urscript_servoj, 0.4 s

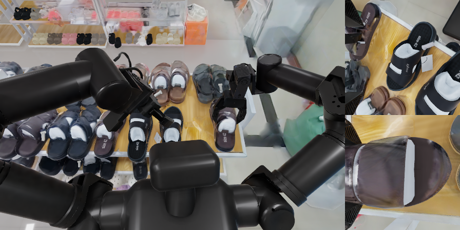R joints 43 -133 -36 -95 156 56 -73, 355 -237 91, -29 5 -96, -11 -99 -2, 88. L joints 8 148 49 -120 -33 -51 1, 328 32 239, 25 -41 -88, 85 53 0, 103. Camera -40 19 845, 51 -2 -86, -4 -100 0
servoj([0.7531, -2.3253, -0.6280, -1.6651, 2.7222, 0.9746, -1.2718]) # right
rq_move(38) # right
servoj([0.1423, 2.5767, 0.8578, -2.1010, -0.5734, -0.8844, 0.0221]) # left
rq_move(0) # left

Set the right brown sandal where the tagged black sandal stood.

servoj([0.7646, -2.3074, -0.6124, -1.6623, 2.7563, 1.0209, -1.2786]) # right
rq_move(107) # right
